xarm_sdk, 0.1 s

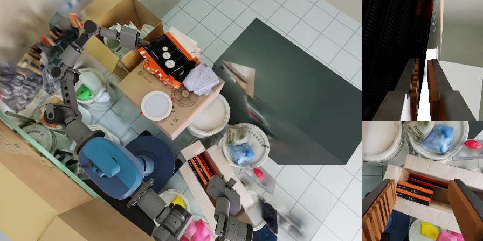R 310 -433 205, 47 4 -88, 1 -100 -4, 37. L 607 367 106, 56 -78 -28, 23 -19 96, 6. Camera 224 -233 1113, 17 14 -98, 67 -74 1
right.set_servo_cartesian([309.6, -432.5, 204.9, -177.2, -28.0, -0.9])
right.set_gripper_position(459)
left.set_servo_cartesian([607.2, 366.9, 106.3, 106.6, 4.1, 37.0])
left.set_gripper_position(74)

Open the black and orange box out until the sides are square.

right.set_servo_cartesian([313.7, -428.5, 206.7, -175.8, -28.7, -2.1])
right.set_gripper_position(456)
left.set_servo_cartesian([607.3, 366.6, 110.3, 106.2, 4.2, 37.0])
left.set_gripper_position(0)
